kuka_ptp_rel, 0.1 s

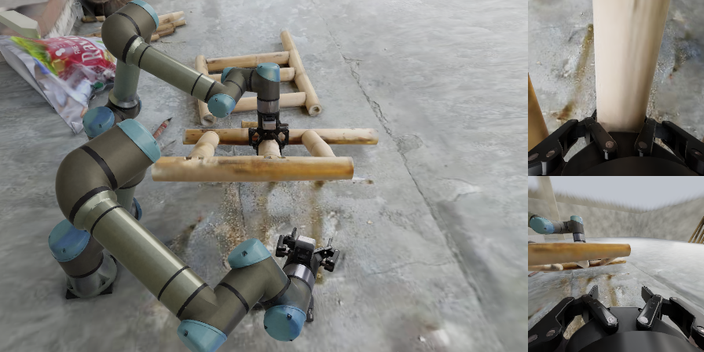R joints 44 -62 75 -61 -28 44, 658 -431 296, 43 84 -34, 89 -45 0, 88. L joints 62 -67 87 -116 -103 -111, 618 33 172, -3 -24 -97, -99 11 0, 76. Camera 445 -1007 1119, 10 70 -71, 99 -15 0

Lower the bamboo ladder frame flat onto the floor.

R: GRIP(87.6)
L: PTP_REL {A1 -0.39, A2 0.42, A3 0.09, A4 0.22, A5 1.23, A6 -0.24}
L: GRIP(35.6)
